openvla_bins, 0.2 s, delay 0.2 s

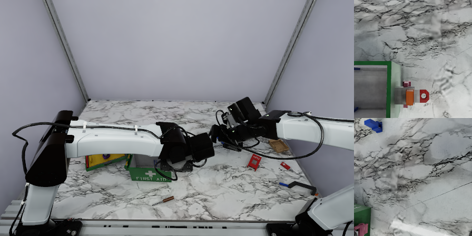R 157 97 687, -46 35 82, 87 35 34, 86. L -1 164 629, 0 33 94, 100 3 -1, 16. Camera 643, 1 -76 -65

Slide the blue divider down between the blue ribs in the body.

135 124 142 113 148 139 230 128 128 128 128 128 128 42
